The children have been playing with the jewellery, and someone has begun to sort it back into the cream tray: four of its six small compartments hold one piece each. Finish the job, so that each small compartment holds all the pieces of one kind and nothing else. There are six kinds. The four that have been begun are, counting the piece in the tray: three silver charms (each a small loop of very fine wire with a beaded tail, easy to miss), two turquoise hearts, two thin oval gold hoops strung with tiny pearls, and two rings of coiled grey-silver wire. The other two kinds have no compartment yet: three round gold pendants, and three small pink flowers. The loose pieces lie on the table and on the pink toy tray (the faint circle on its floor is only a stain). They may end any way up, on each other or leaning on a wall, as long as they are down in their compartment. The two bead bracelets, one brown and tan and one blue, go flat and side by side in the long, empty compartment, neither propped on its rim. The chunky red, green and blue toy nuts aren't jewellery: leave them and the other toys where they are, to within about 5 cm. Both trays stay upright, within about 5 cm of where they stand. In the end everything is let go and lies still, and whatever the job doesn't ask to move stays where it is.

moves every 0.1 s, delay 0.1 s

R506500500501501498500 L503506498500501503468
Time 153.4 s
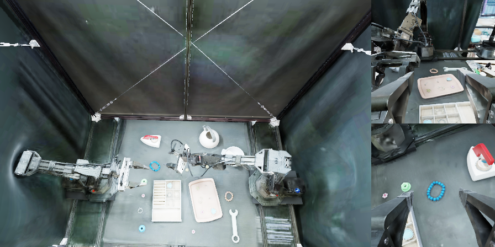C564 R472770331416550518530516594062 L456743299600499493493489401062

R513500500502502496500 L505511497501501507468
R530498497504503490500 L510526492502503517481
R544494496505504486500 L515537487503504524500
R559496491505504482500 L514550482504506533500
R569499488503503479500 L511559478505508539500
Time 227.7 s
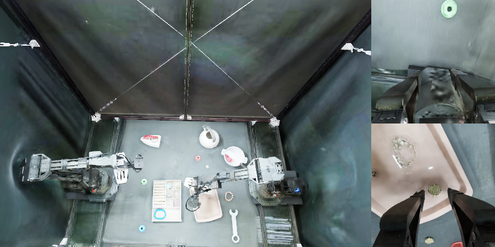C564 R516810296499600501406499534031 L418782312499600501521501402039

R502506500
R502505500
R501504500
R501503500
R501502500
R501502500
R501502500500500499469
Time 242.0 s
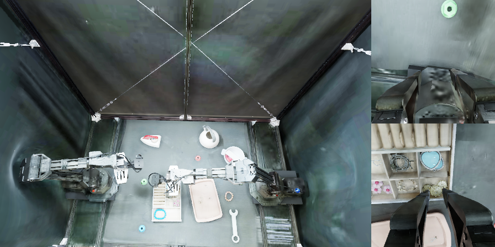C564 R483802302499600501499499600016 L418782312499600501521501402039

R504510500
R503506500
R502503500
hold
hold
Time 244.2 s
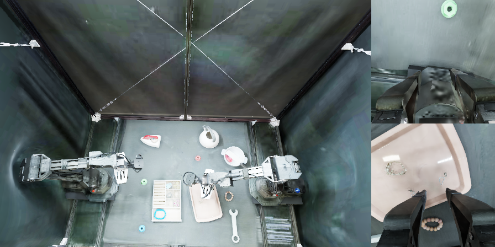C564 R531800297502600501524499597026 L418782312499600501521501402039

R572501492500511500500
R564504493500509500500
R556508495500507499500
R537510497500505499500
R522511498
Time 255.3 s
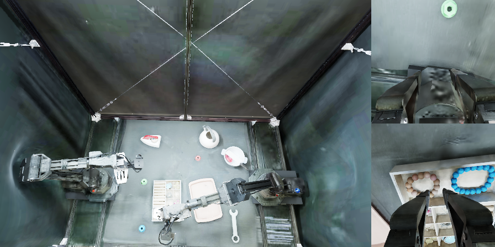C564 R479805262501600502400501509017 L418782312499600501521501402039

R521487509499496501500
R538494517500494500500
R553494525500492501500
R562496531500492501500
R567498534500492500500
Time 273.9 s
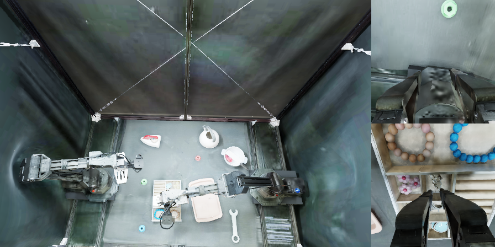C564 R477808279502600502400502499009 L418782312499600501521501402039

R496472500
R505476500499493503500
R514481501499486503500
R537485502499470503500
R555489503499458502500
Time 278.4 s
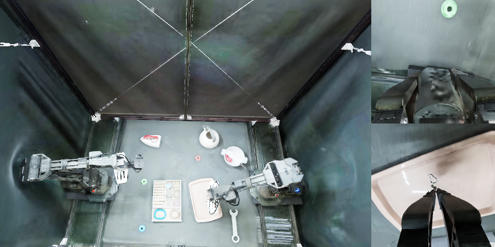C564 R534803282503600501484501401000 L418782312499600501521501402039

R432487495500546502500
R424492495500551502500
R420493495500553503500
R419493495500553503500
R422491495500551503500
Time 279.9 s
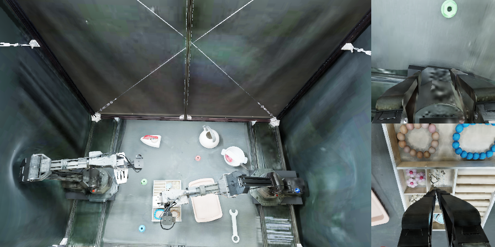C564 R478803278504600502400504498000 L418782312499600501521501402039

R495486500499500503500
R497489500
R497492500
R499496500
hold
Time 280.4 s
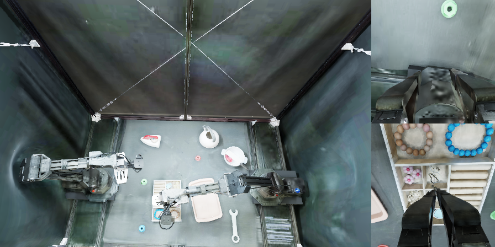C564 R477800278501600501400501499000 L418782312499600501521501402039

hold
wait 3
R500505501
R500509501
R500515502
R502520503
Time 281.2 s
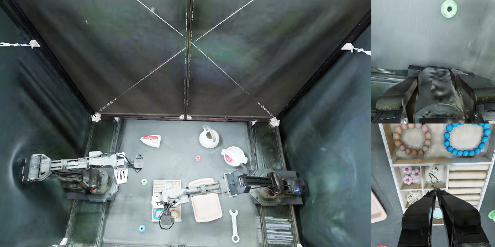C564 R476800278500600501400500499000 L418782312499600501521501402039

R503523503
R503524502
R504523501
R505522501
R505519501501501497500
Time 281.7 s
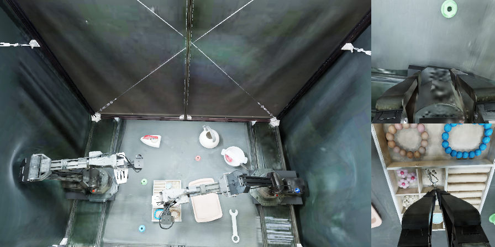C564 R476803278498600501400498499000 L418782312499600501521501402039

R505517501501501497500
R505515501501500497500
R506515501501500497500
R505515501501500497500
R504512501
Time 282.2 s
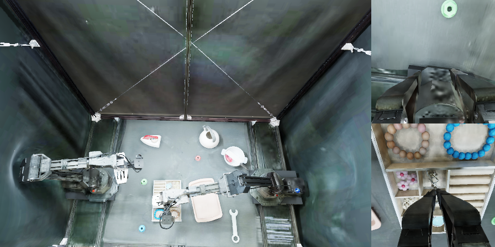C564 R476806278498600501400498499000 L418782312499600501521501402039

R502507500
R502504500
hold
hold
R500500500500500500514
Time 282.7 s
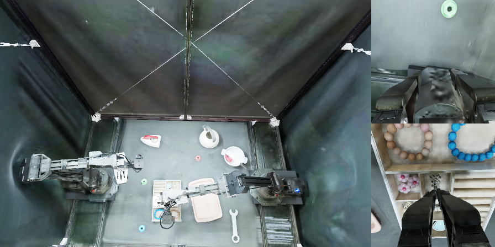C564 R477808279500600502400500499000 L418782312499600501521501402039

R500499500500500500509
R500491500500500500506
R500484500
R499473500
R496463499
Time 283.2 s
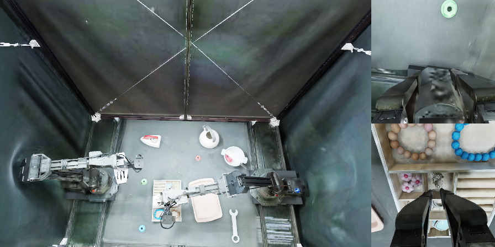C564 R478807279502600502400502499009 L418782312499600501521501402039

R504467501499505503500
R513475503499509503500
R535483507499517503500
R552488511500525502500
R564486514500530503500
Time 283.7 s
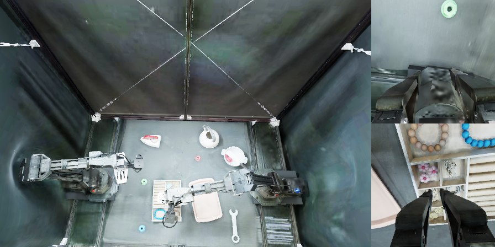C564 R486801280503600502401502514009 L418782312499600501521501402039

R569486516500532502500
R571484517500532502500
R573483517500532501500
R573482517500532501500
R573483516500532501500
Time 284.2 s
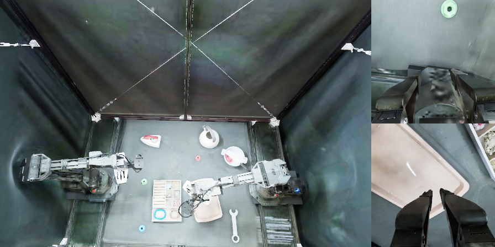C564 R517794287501600502421500561009 L418782312499600501521501402039

R573484516500533501500
R574485516500533500500
R573486517500533500500
R574487516500532499500
R572489515500531499500
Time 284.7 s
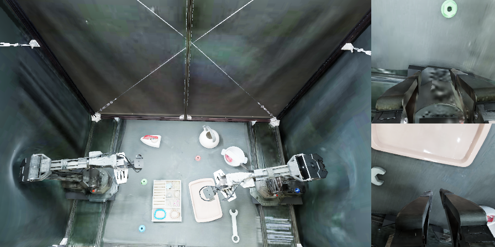C564 R549785294500600502462498593009 L418782312499600501521501402039

R569491515500530498500
R553495511500522498500
R537498508500516498500
R519501504500508498500
R508503502499503497500
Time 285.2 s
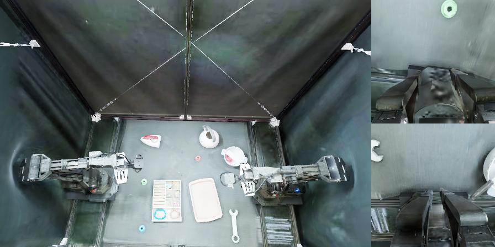C564 R572780299498600502498498600009 L418782312499600501521501402039

R502504501499501497500
R501504501
R501504501500500497500
R501504501
R501503500
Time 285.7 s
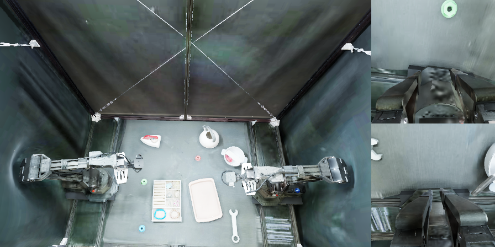C564 R573781300499600501500499600009 L418782312499600501521501402039

hold
hold
hold
R500500500500500500531
R500500500500500500531
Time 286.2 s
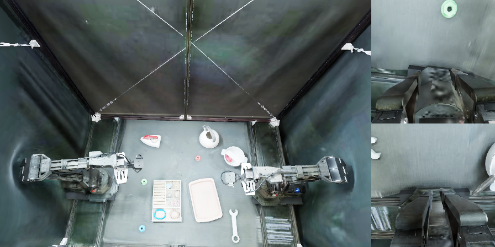C564 R573781300501600501500499600015 L418782312499600501521501402039

R500500500500500500519
hold
hold
hold
hold
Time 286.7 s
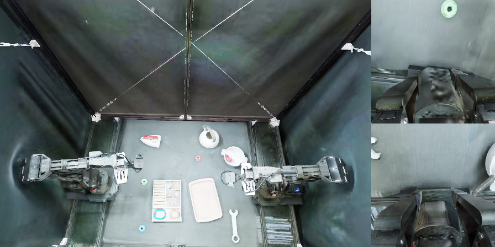C564 R573781300501600501500499600039 L418782312499600501521501402039

hold
hold
hold
hold
hold
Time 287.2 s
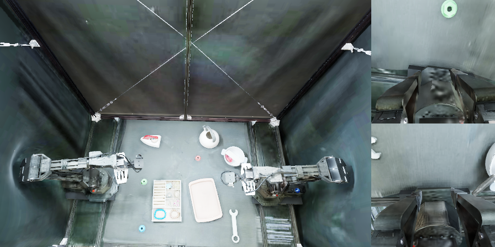C564 R573781300501600501500499600039 L418782312499600501521501402039

hold
hold
hold
hold
hold
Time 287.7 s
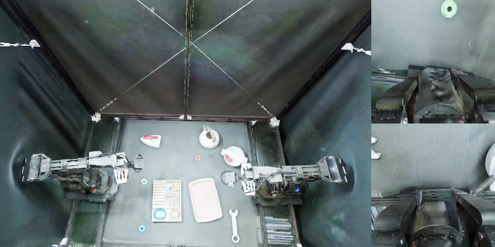C564 R573781300501600501500499600039 L418782312499600501521501402039

done
